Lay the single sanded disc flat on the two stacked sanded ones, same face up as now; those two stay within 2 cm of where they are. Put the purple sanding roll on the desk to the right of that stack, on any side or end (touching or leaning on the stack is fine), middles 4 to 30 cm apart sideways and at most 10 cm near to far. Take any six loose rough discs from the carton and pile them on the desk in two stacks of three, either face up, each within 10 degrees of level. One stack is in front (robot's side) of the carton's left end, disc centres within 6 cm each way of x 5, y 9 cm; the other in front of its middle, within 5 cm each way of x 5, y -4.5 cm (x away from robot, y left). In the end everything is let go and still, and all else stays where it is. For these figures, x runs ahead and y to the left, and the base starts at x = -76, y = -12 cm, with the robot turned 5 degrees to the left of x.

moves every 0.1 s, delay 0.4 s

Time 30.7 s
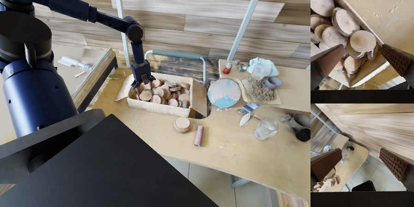C550 R655564218553564556539541417076 L486655399506600503413507452074 E542550

L500510500
L500509500
L500505500500499500481
L500502500500499500481
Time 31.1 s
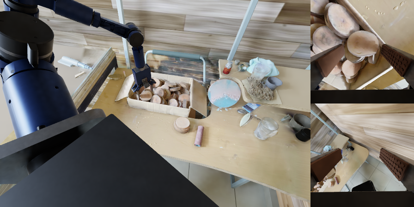C550 R655564218553564556539541417076 L487661399506600503413507452074 E542550

L500500500500500500486
L500500500500500500488
L499500500500500500488
L500500500500500500488
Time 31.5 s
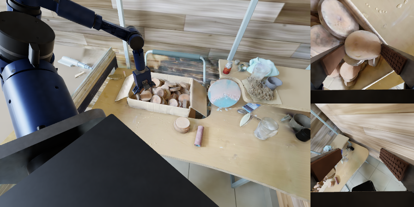C550 R655564218553564556539541417076 L487663399506600503413507451069 E542550

L500496500
L500491500
L500485501
L500481500
L501485501
L501492501
L500496500
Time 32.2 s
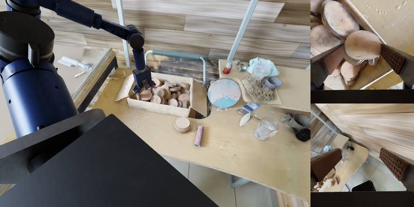C550 R655564218553564556539541417076 L487660399506600503413507451069 E542550

hold
hold
hold
L497501495498503500490
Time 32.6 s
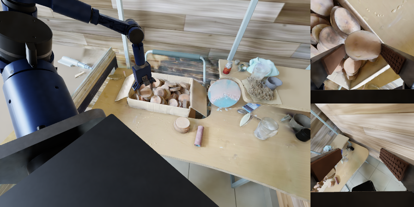C550 R655564218553564556539541417076 L487656399506600503413507451069 E542550

L494502490496506500490
L485505478492511500490
L478507468488516500490
L474512462484519499490
L472516459482522499490
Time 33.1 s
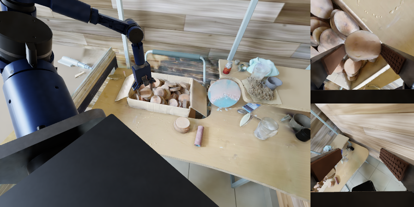C550 R655564218553564556539541417076 L486656398507600501412506454069 E542550

L473525461482521500490
L477533466483521500490
L482533472485519500490
L486531477487515500490
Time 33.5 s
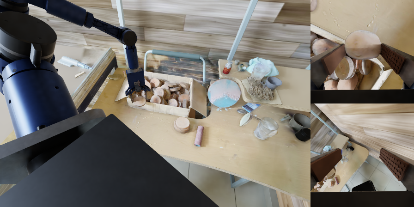C550 R655564218553564556539541417076 L475660381504597475401500484069 E542550

L492527486493509500490
L497521494498503500490
L499515497
L500509499
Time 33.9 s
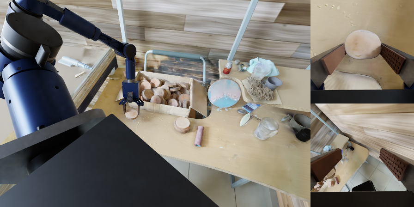C550 R655564218553563556539541417076 L466674369493589454401500514069 E542550

L500504500499500500514
L500502500499500500508
L500501500500500500506
hold
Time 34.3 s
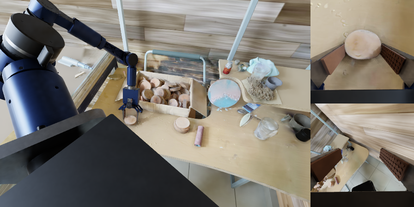C550 R655564218553563556539541417076 L465681367492587452401500516069 E542550

hold
hold
L500493500
L500486500
